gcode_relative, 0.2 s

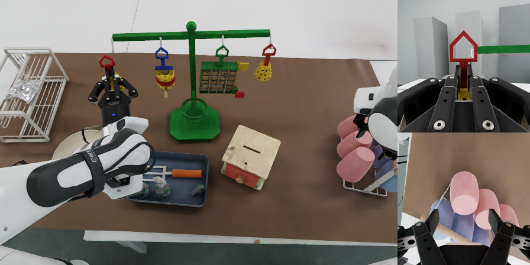R 353 -472 204, -4 -18 -98, 91 40 -11, 78. L 505 265 322, 93 25 26, 26 -97 -2, 12. Camera -14 -2 856, 52 2 -85, 3 -100 0

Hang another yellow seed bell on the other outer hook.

T2 G91 G1 X2.1 Y0.0 Z0.0 A0.0 B0.0 C0.0 S0.2
